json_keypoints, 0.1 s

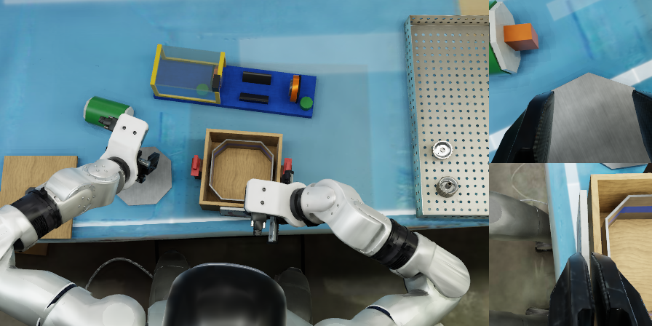R 207 -11 108, -4 70 -72, 100 3 -2, 4. L 304 189 57, 54 -17 -82, -30 -96 1, 48. Camera 81 -17 955, 24 2 -97, 10 -99 0
{"right": {"points": [211.9, -94.9, 194.0, 195.2, -11.7, 108.3, 219.4, -11.0, 107.7]}, "left": {"points": [239.4, 209.5, 156.3, 294.0, 156.5, 57.6, 314.0, 221.1, 57.1]}}

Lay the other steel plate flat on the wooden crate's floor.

{"right": {"points": [212.1, -94.5, 194.8, 198.0, -11.2, 109.1, 217.9, -10.7, 108.6]}, "left": {"points": [241.1, 209.1, 155.3, 295.2, 156.8, 56.0, 315.1, 220.7, 55.7]}}
